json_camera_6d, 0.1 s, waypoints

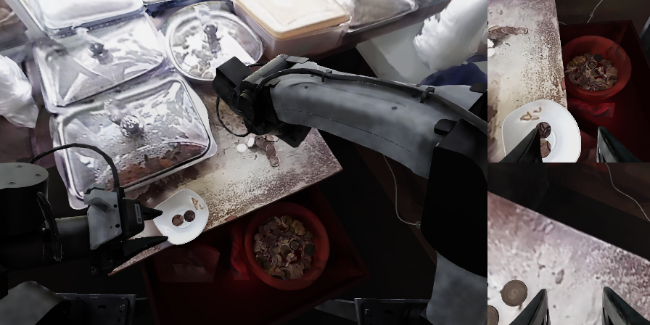R 110 -89 570, 45 -10 89, 76 57 -32, 37. L -139 101 423, 77 0 63, 33 86 -40, 40. Camera 566, -1 -42 -91
{"right": {"position": [0.110, -0.089, 0.570], "rotation": [0.474, -0.815, -0.333, 0.759, 0.570, -0.315], "gripper": 0.037}, "left": {"position": [-0.139, 0.101, 0.423], "rotation": [0.545, -0.518, -0.659, 0.326, 0.855, -0.403], "gripper": 0.040}}

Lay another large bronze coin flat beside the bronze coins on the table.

{"right": {"position": [0.127, -0.077, 0.540], "rotation": [0.492, -0.805, -0.331, 0.760, 0.583, -0.287], "gripper": 0.036}, "left": {"position": [-0.139, 0.102, 0.423], "rotation": [0.550, -0.514, -0.659, 0.327, 0.858, -0.396], "gripper": 0.040}}
